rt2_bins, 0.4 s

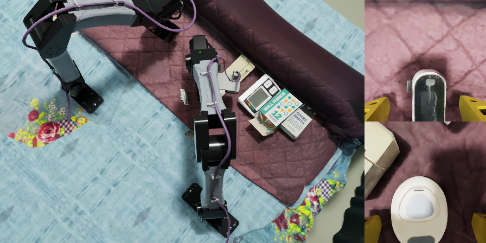R 311 -56 28, 15 -30 -94, -82 -57 5, 81. L 357 214 58, 35 4 -94, 9 -100 -1, 61. Camera 34 -156 1038, 12 11 -99, 67 -75 0

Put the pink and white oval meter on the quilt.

0 129 126 120 129 128 127 36 129 128 125 128 129 128 89
